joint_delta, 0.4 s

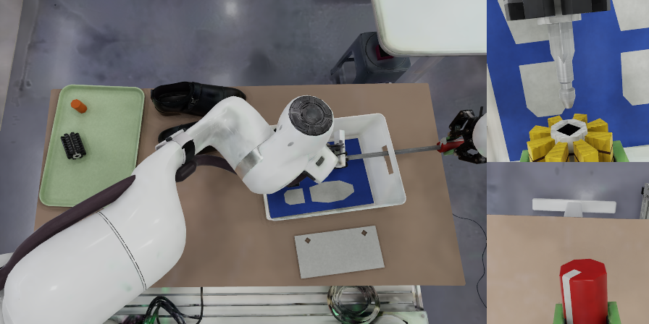R joints -54 4 38 -126 1 130 69, 519 -547 102, 0 4 -100, -99 -11 0, 29. L joints -35 31 -16 -87 10 118 33, 473 -109 93, 0 -1 -100, -100 -10 0, 49. Camera 305 3 847, 23 -1 -97, -2 -100 0

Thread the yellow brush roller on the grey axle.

R500500500500500500500471 L491517500528504489494460
